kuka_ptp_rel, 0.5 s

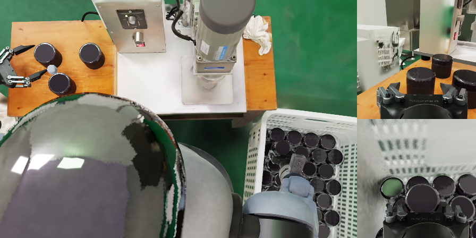R joints -78 65 23 52 24 -1 -10, 242 -427 111, 53 1 -85, 2 -100 0, 62. L joints 101 -45 -54 -80 -43 -23 65, 305 404 511, 68 -68 -28, -71 -70 0, 83. Camera 63 -55 1461, 15 3 -99, 20 -98 0

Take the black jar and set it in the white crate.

R: PTP_REL {A1 2.33, A2 1.02, A3 -0.61, A4 -4.40, A5 -0.50, A6 2.00, A7 -0.44}
R: GRIP(80.4)
L: PTP_REL {A1 -5.24, A2 -1.18, A3 5.06, A4 2.91, A5 2.77, A6 -1.09, A7 -1.63}
L: GRIP(45.2)
